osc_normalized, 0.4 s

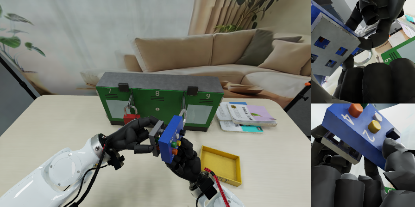R 366 -67 276, 41 3 91, -41 -89 21, 21, tips -3 -137 189, -3 -165 188, -20 -127 109, -5 -129 101, 11 -124 92. L 352 -14 283, -43 -87 23, 87 -47 -17, 54, tips -38 100 193, -36 166 190, -34 122 110, -15 126 105, -3 128 97. Camera 161 -12 613, 71 1 -70, 0 -100 -1

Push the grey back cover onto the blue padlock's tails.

[0.001, -0.003, 0.000, 0.001, -0.004, 0.000, 1.00, 0.000, 0.000, 0.000, 0.000, 0.000, 0.000, 0.000, 0.000, 0.000, 0.000, 0.000, 0.000, 0.000, 0.000, 0.000, -0.029, -0.055, 0.017, 0.000, 0.000, 0.000, 0.77, 0.000, 0.000, 0.000, 0.000, 0.000, 0.000, 0.000, 0.000, 0.000, 0.000, 0.000, 0.000, 0.000, 0.000, 0.000]
